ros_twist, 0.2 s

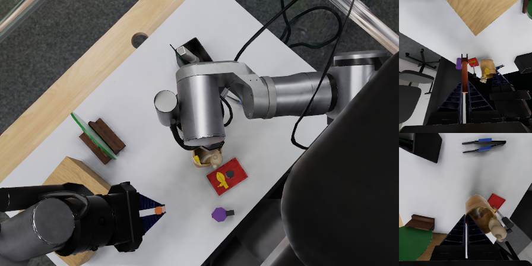R 270 -31 103, 1 0 -100, -97 -22 -1, 6. L 222 134 178, -34 -43 -84, 78 -62 0, 15. Camera 176 60 995, 11 -12 -99, -74 -68 0

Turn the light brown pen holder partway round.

right_twist: {linear: {x: 0.012, y: 0.044, z: 0.001}, angular: {x: 0.04, y: 0.04, z: -0.99}}
right_gripper: {position: 0.000}
left_twist: {linear: {x: 0.000, y: 0.000, z: 0.000}, angular: {x: 0.00, y: 0.00, z: 0.00}}
left_gripper: {position: 0.000}
